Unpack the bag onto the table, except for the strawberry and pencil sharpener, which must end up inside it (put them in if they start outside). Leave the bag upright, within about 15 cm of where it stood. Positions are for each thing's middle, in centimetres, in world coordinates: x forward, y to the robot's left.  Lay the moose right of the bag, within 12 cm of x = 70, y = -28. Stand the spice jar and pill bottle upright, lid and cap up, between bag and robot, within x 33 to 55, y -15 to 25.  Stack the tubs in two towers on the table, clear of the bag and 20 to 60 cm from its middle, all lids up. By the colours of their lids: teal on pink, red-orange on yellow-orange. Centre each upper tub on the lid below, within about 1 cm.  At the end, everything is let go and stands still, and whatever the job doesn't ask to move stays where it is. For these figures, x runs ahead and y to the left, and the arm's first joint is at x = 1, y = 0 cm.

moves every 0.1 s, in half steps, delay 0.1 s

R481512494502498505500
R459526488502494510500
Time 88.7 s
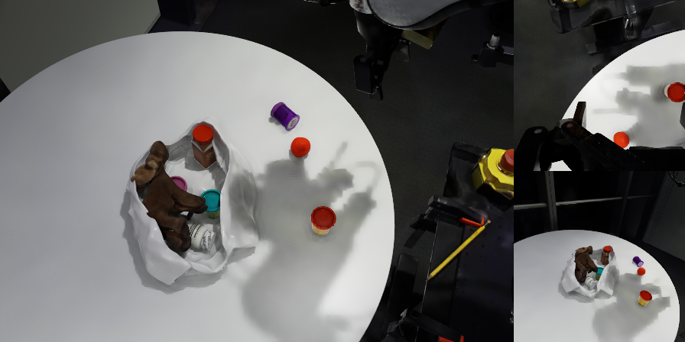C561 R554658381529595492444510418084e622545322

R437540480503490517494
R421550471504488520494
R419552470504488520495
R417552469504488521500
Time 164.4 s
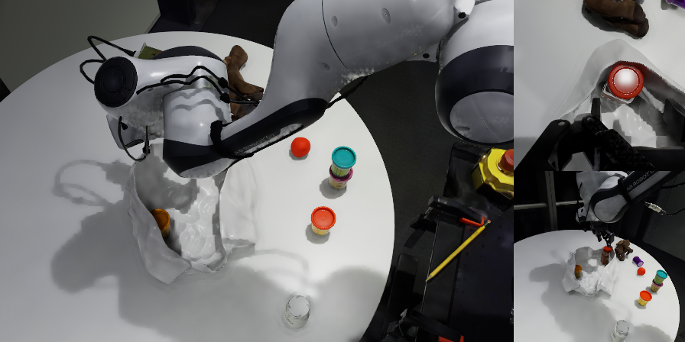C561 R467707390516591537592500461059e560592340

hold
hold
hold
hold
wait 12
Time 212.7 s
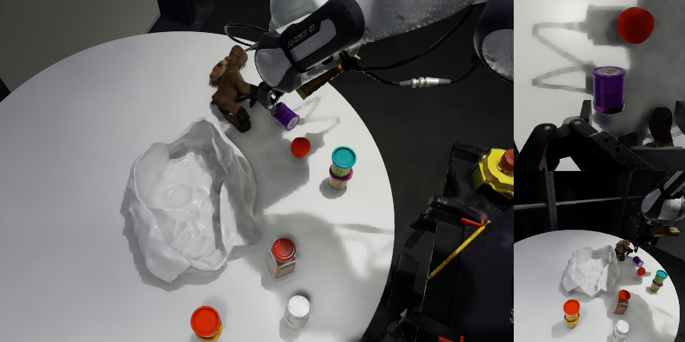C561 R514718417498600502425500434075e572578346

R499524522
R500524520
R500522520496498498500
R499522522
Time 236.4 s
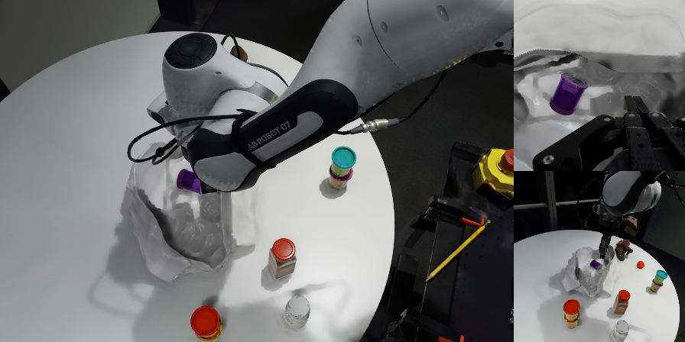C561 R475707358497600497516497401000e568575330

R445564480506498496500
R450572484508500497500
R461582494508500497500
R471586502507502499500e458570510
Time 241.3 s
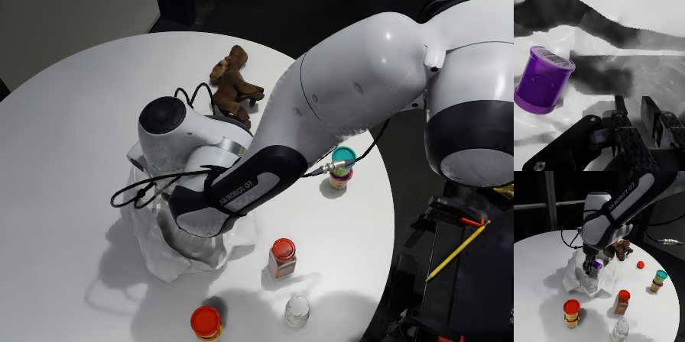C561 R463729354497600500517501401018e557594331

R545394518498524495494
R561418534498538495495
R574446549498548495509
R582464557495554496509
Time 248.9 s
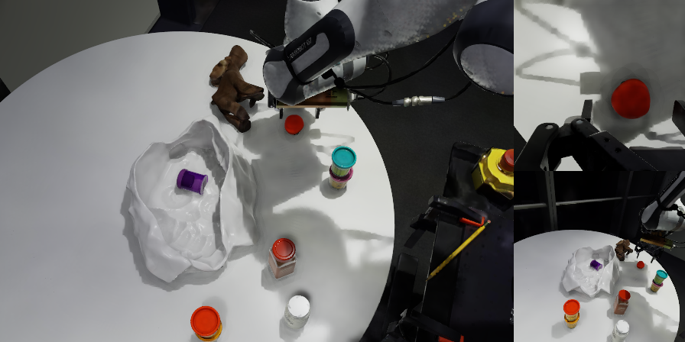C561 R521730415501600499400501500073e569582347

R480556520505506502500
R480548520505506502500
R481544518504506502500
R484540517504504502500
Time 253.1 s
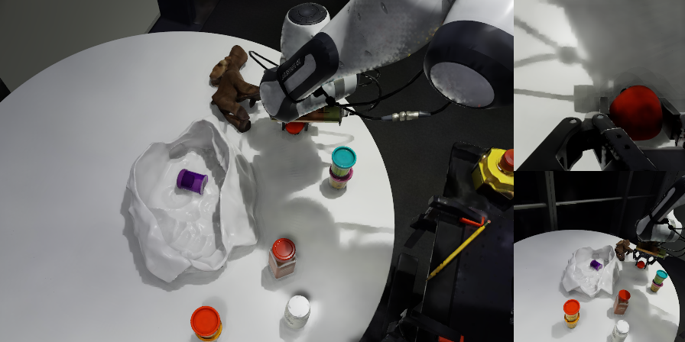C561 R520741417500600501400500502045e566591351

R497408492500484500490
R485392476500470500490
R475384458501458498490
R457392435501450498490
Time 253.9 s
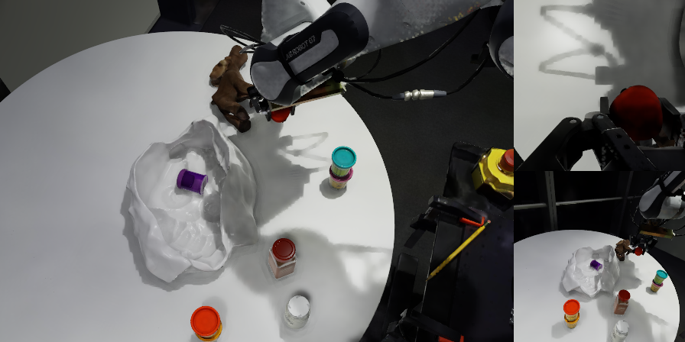C561 R509714405499600500406499466045e573574342

R450476436501462498490
R448482435501462498490
R446484439501464498490
R440486438501464498490
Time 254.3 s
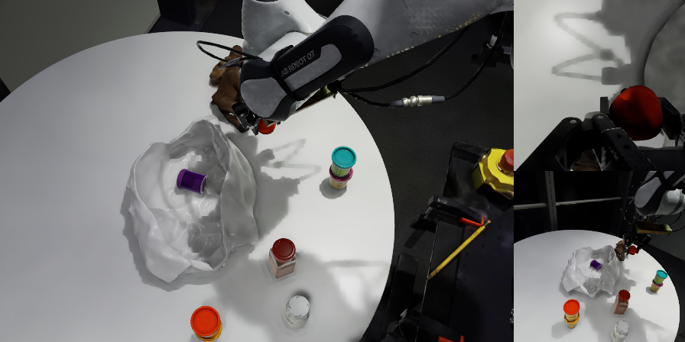C561 R502710394499600500415499448045e574571337

R434486437503462499490
R434488442502464501490
R430492440502462501490
R427498439500462500490
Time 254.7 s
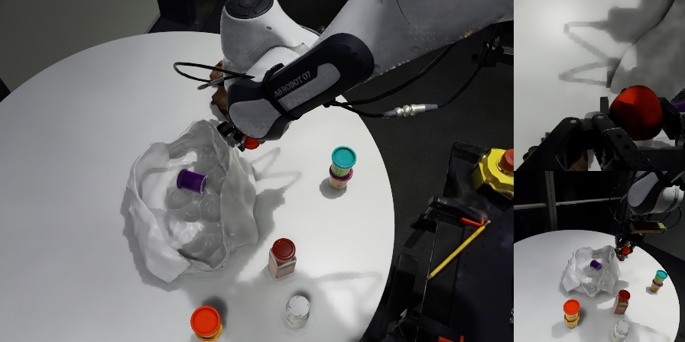C561 R494708384499600500426499432045e573571334

R429500444501464498490
R425506442501464498490
R421514442503462499490
R424522446503464499490
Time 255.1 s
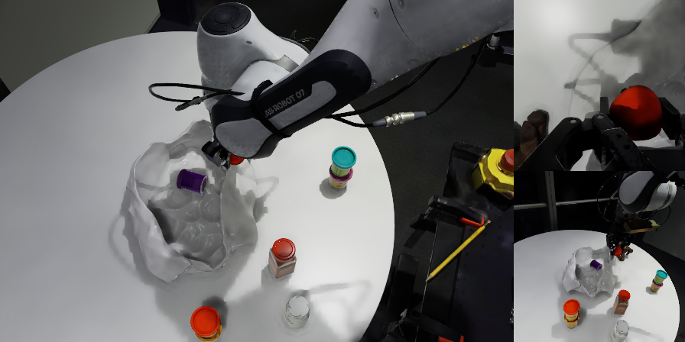C561 R486706373499600499441499419045e572571332

R422532445503462499490
R418538443503462499490
R421540447503464499490
R422554449503462499490
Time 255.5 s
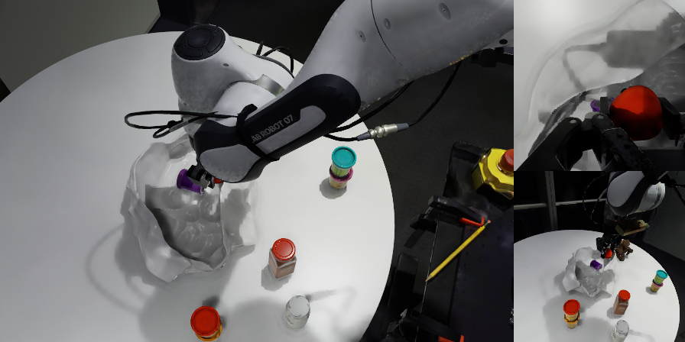C561 R478707363498600499458499409045e569574330

R426568451503460499490
R434570461503466499490
R446582478503476499490
R458590492503486499490
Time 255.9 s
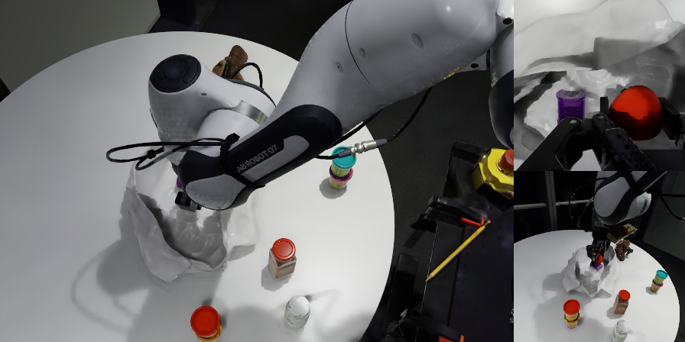C561 R471713355499600499475499403045e564580329

R466598502502492501490
R469600506
R467580505
R467574505
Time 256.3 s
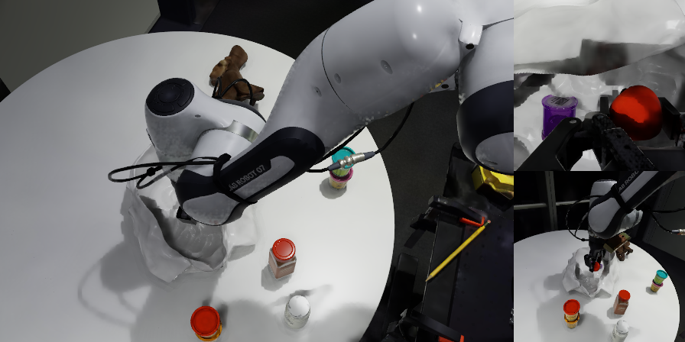C561 R471724354501600499480499402045e560586329

R467566505
R469564506
R470556504
R470554504
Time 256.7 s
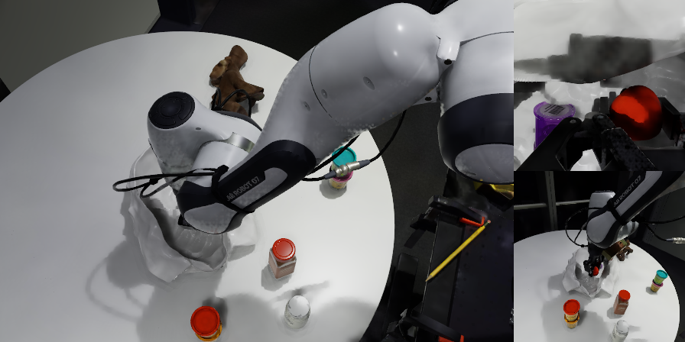C561 R470730354501600499480500402045e558591330

R470548504
R472546505
R472544503
R474544504
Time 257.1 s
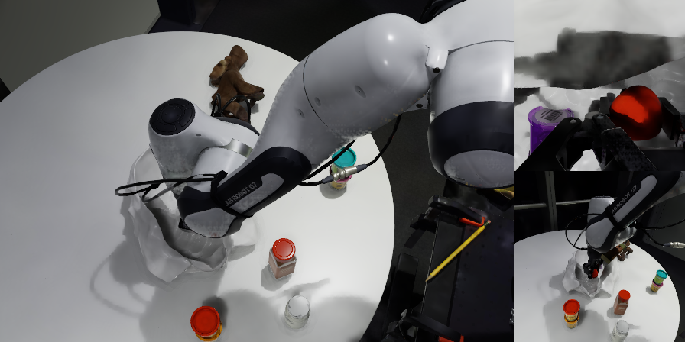C561 R470734354501600500481500402045e556594330

R474544504
R473542501
R473536501
R473530501
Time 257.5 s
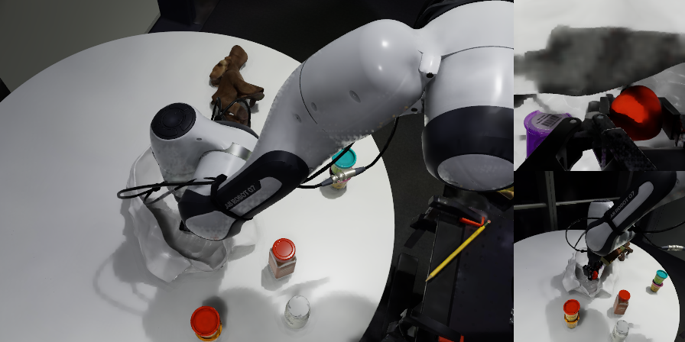C561 R470737355501600500481500402045e555596330

R475526502
R475524502
R479522502
R485518500
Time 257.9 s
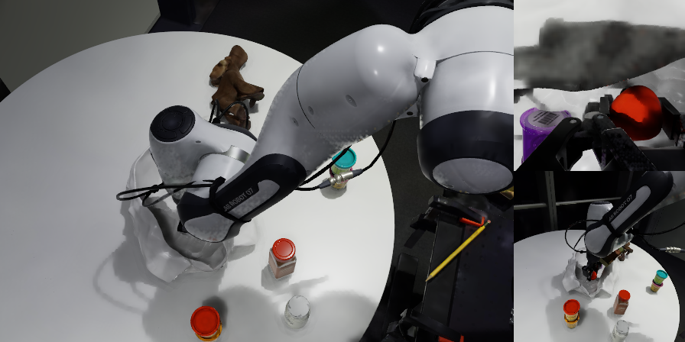C561 R468739355500600500481500402045e555598330

R491510500
R496502498
R498496499
R501494498
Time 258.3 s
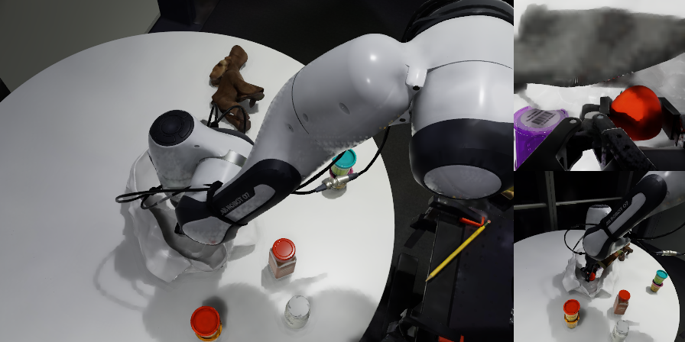C561 R466741355499600500480500402045e554601331

R503494499
R505496498
R507496499
R505496498
R505496498
R507496499
R507496499
R507496499
R506496501
R506496501
R506496501
R506496501
R506498501
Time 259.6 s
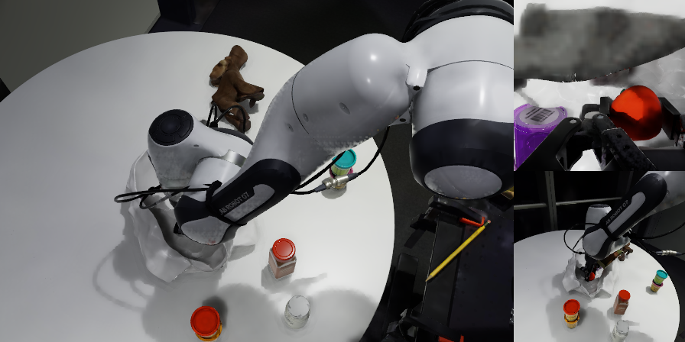C561 R466741355498600500480499402045e554601330

R504498500
hold
hold
hold
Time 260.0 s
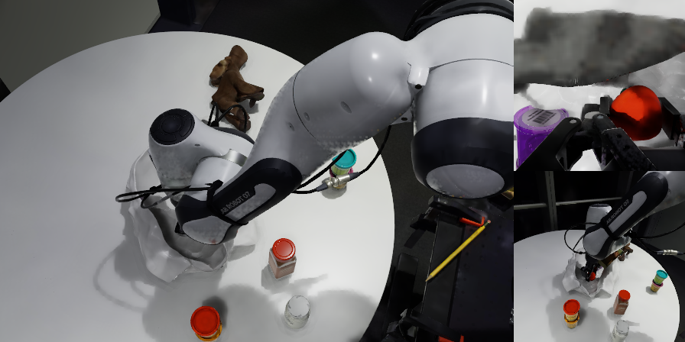C561 R467740355499600500480500402045e554600330

hold
R500502500500502500515
R500502500500502500515
R500502500500500500515
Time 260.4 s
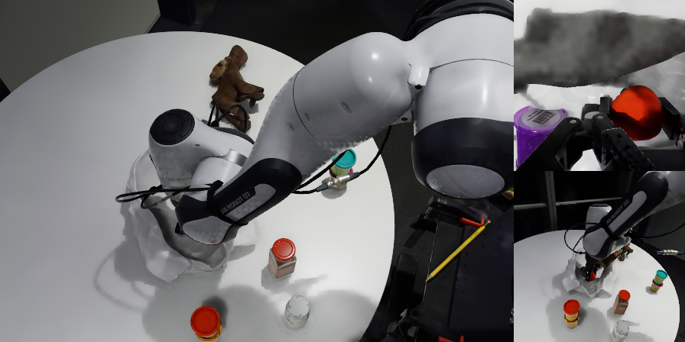C561 R467740355499600500480500402048e554600330

R498500499500500500509
R498500499
R498500499
R499500502
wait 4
R499474502
R499446502
R500402500
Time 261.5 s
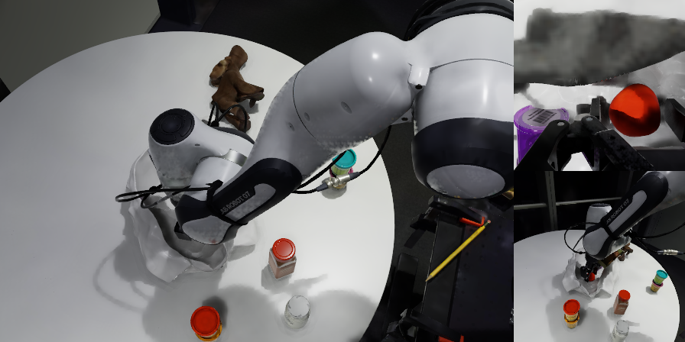C561 R466739355499600500480500402060e554599330

R503366499
R510344498
R515334496
R520352496
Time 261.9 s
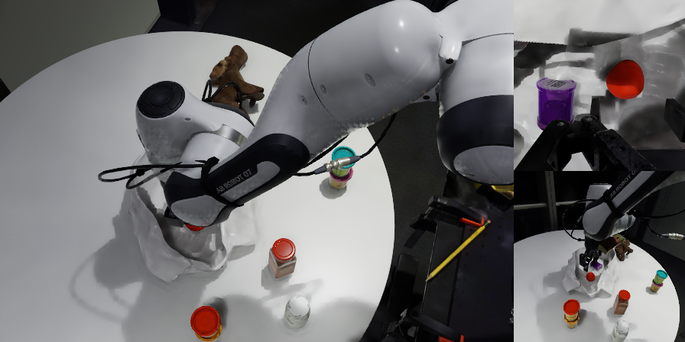C561 R464722355498600499480499402060e558590329

R520374496
R519424497
R518466499
R514496502
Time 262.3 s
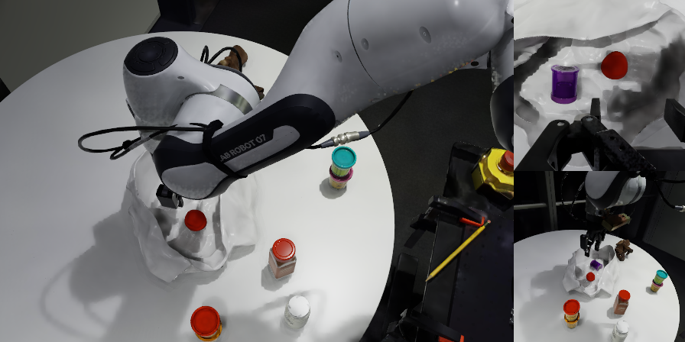C561 R465703355498600498480498402060e565578328

R512508503
R506508505
R502504505
R500502504
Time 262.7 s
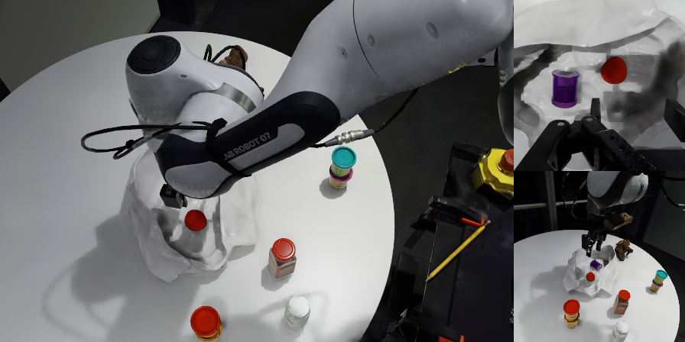C561 R467703354499600498480498402060e566577328

R498502504
hold
R495500502
R496500500
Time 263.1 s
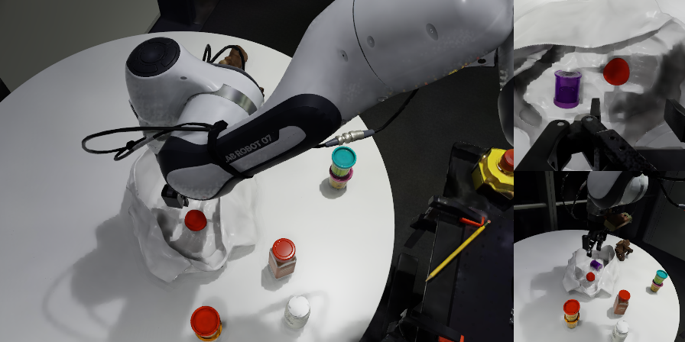C561 R467703355500600499481499402060e566577327

R496500500
hold
hold
hold
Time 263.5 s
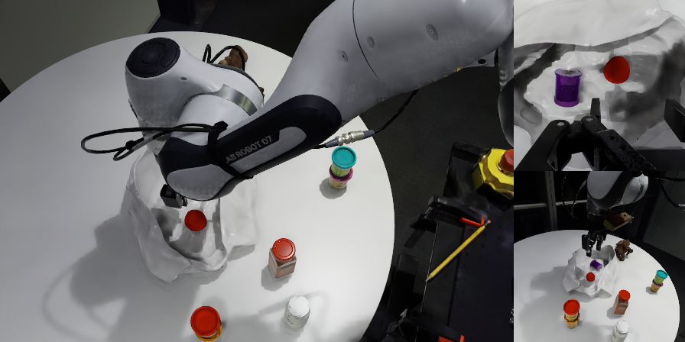C561 R467703355499600500480500402060e566577327

hold
hold
hold
hold
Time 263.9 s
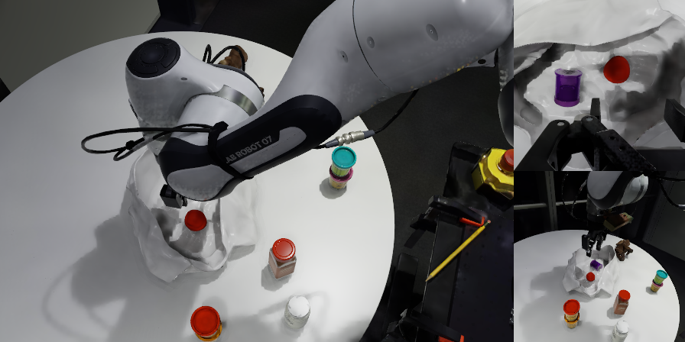C561 R467703355499600500480500402060e566577327

hold
hold
hold
hold
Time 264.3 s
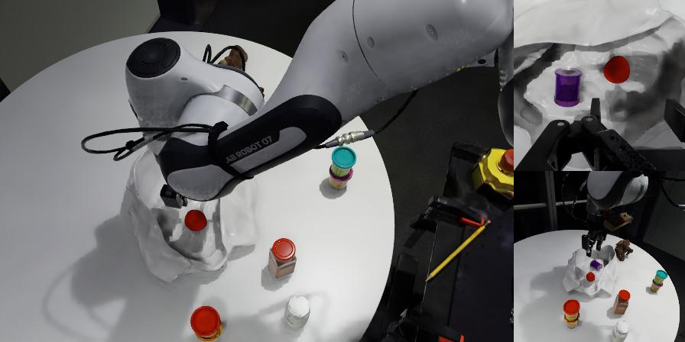C561 R467703355499600500480500402060e566577327

hold
hold
hold
hold
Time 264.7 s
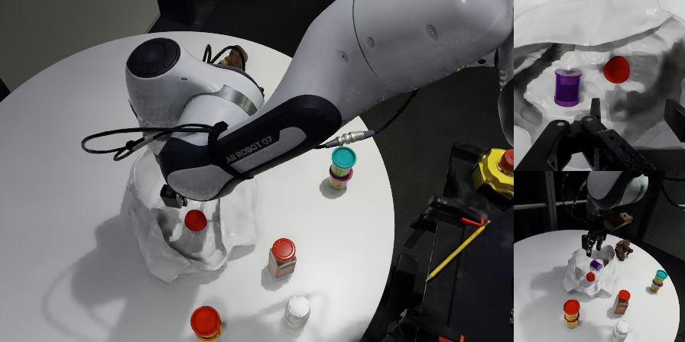C561 R467703355499600500480500402060e566577327

done
